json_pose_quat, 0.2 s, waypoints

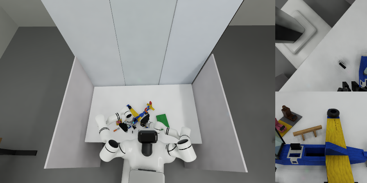R 305 10 68, 37 33 -87, 66 -75 0, 48. L 241 108 113, -12 -13 -98, 73 66 -18, 12. Camera -90 41 1522, 46 2 -89, 0 -100 -2
{"right": {"position": [0.305, 0.010, 0.068], "rotation": [0.089, -0.904, -0.342, -0.239], "gripper": 0.048}, "left": {"position": [0.241, 0.108, 0.113], "rotation": [0.029, -0.401, -0.912, 0.084], "gripper": 0.012}}

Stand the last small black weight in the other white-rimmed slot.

{"right": {"position": [0.304, 0.011, 0.068], "rotation": [0.085, -0.905, -0.341, -0.241], "gripper": 0.004}, "left": {"position": [0.238, 0.110, 0.108], "rotation": [0.031, -0.380, -0.921, 0.076]}}
